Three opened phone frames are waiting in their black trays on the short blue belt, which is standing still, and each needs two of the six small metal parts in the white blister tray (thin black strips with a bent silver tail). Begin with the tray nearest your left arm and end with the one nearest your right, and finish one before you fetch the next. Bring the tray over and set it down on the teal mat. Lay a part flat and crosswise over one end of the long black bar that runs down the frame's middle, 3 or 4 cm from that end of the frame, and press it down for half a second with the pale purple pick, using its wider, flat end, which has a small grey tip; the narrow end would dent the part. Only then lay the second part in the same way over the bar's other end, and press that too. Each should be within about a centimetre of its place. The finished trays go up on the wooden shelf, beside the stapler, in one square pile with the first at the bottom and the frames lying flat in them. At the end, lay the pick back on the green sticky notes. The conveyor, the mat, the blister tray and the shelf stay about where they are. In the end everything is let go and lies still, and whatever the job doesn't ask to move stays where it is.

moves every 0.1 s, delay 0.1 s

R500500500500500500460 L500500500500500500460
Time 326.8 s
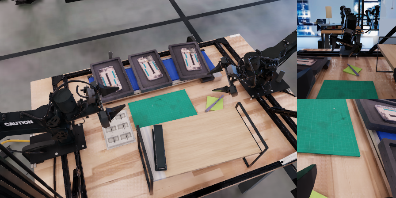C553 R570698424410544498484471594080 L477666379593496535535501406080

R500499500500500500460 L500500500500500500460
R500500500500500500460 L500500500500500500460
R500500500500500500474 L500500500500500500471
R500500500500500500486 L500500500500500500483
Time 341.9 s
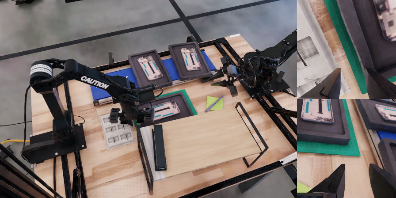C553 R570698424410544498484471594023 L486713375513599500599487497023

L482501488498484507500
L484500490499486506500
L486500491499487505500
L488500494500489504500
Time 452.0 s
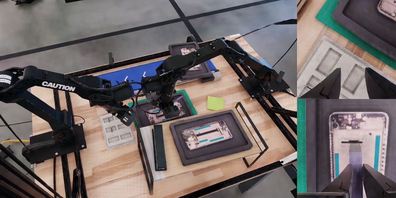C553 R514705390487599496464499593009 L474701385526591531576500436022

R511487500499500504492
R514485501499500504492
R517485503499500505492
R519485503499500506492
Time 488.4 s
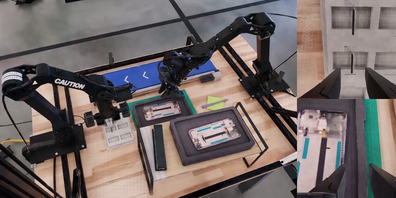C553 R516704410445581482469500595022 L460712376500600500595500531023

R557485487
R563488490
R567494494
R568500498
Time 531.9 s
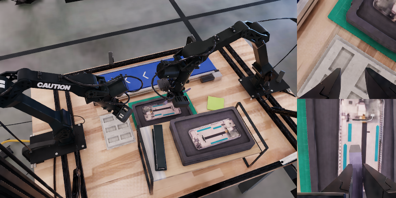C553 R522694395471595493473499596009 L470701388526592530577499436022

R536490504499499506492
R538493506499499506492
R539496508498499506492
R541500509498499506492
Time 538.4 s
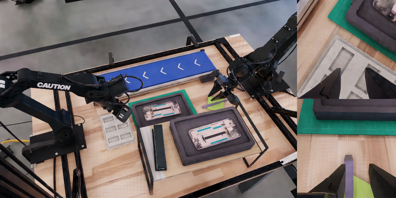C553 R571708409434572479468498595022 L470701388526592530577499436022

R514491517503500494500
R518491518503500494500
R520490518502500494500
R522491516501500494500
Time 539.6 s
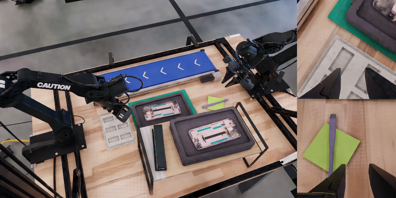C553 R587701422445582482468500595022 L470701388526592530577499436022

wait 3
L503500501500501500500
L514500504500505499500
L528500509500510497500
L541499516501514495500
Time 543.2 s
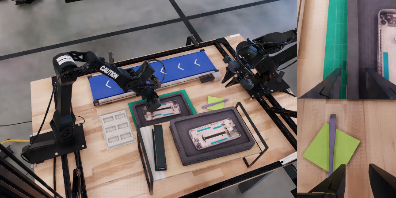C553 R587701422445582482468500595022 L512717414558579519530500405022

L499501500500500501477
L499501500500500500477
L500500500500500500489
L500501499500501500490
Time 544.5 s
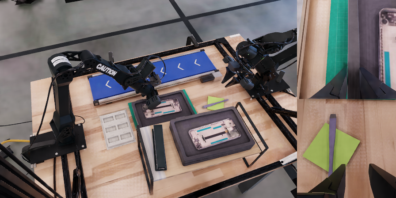C553 R587701422445582482468500595022 L512711414558579519530500405011

L501494500
L500498500
hold
hold
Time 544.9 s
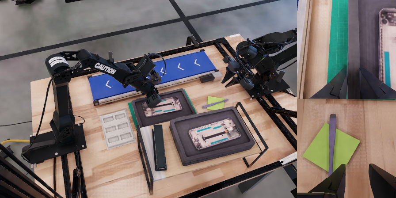C553 R587701422445582482468500595022 L512709414558579519530500405011

hold
L503495501
L508486504
L514474507
L517462509
L518451508
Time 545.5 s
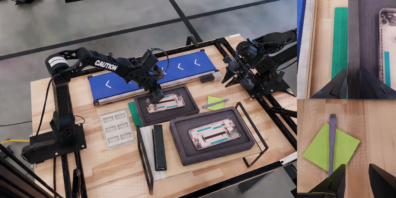C553 R587701422445582482468500595022 L516702416558579519530500405011

L517444507
L513440504
L508440501500501500490
L503445498
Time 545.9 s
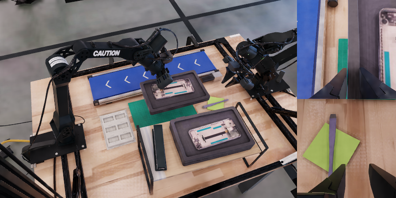C553 R587701422445582482468500595022 L523680419558579519530501405011

L499452497
L497464497
L498478498
L500491498
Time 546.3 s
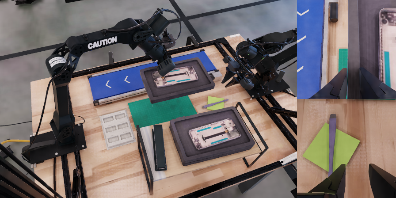C553 R587701422445582482468500595022 L523663418558579518529501404011

hold
hold
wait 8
L505501495
L519500480500501500490
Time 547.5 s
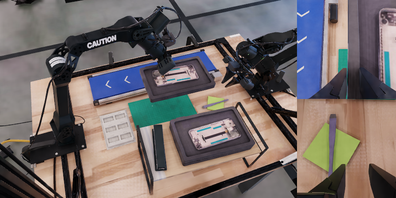C553 R587701422445582482468500595022 L523662417558579518529500404011

L536500458499502500490
L546501439
L549502423499502500490
L545502416
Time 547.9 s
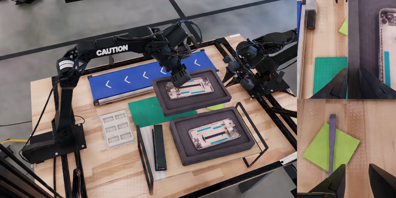C553 R587701422445582482468500595022 L538663399558580516527500404011

L536501418500502499490
L525501431
L514499457500501498490
L505499482
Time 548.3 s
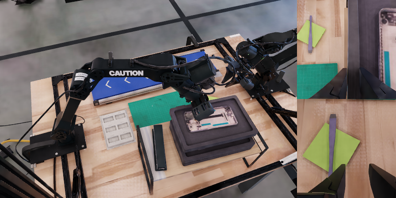C553 R587701422445582482468500595022 L551664368559579515524500403011

L500499498
hold
hold
hold
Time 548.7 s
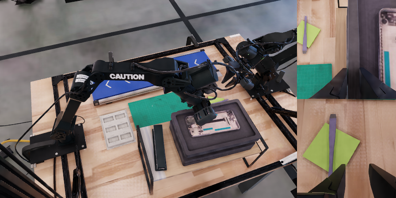C553 R587701422445582482468500595022 L551664366559579515524500403011

hold
L501503500
L500507500
L500510499
L500510499
L500508500
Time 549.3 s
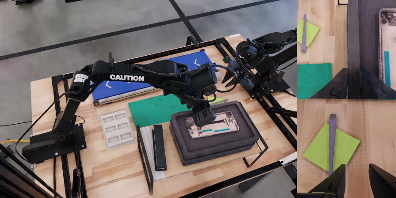C553 R587701422445582482468500595022 L551667366559579515524500403011

L500506500
L500504501
L500503500
hold
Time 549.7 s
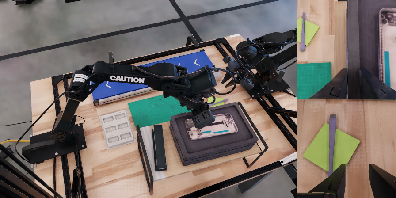C553 R587701422445582482468500595022 L551669366559579515524500403011

hold
L500499501500499500514
L499499500500499501514
L500499501500500500511
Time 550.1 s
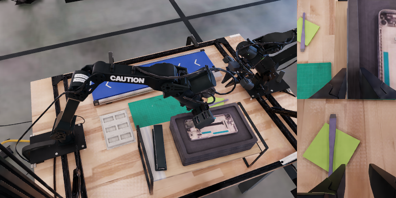C553 R587701422445582482468500595022 L551669366559579515525500403017

hold
L500498499
L499493500
L500487500
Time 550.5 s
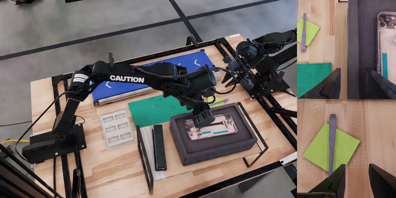C553 R587701422445582482468500595022 L551668366560579515525500403023

L500486500
L500484500
L500484500
L500491500
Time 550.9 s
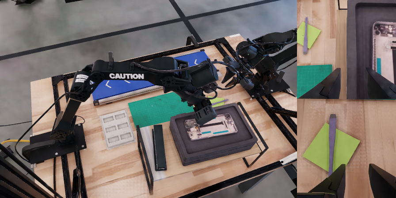C553 R587701422445582482468500595022 L552662366560579515524500403023

L499497500
hold
hold
hold
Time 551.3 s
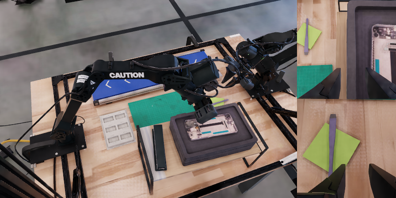C553 R587701422445582482468500595022 L551661366559579515524500403023

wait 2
L498499502
L490498509
L479496519
L470497525
L464498526500500501500
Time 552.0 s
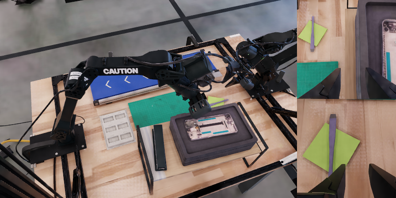C553 R587701422445582482468500595022 L546659371560579515525500403023

L462499525
L464502522
L470502515
L480503509
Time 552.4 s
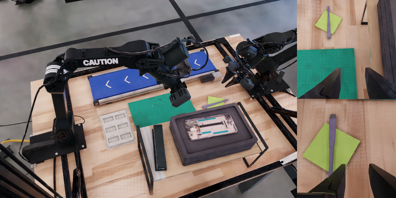C553 R587701422445582482468500595022 L531659381559579515525500403023

L491502503
L498501501
hold
hold
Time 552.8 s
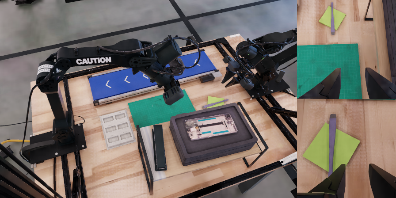C553 R587701422445582482468500595022 L528659382559579515525500403023

hold
hold
hold
hold
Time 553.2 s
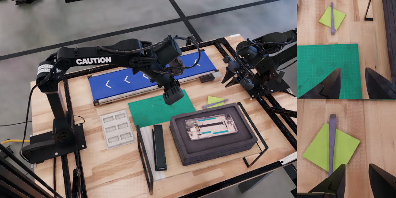C553 R587701422445582482468500595022 L528659382559579515525500403023

hold
hold
hold
hold
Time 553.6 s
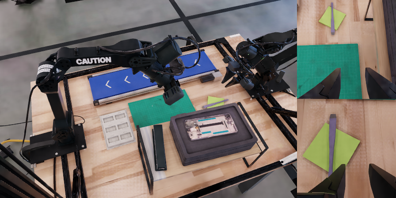C553 R587701422445582482468500595022 L528659382559579515525500403023

hold
hold
hold
hold
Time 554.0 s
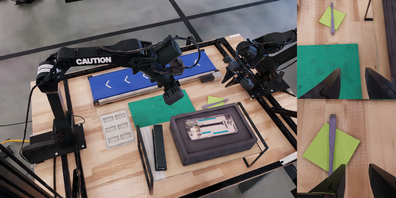C553 R587701422445582482468500595022 L528659382559579515525500403023

done
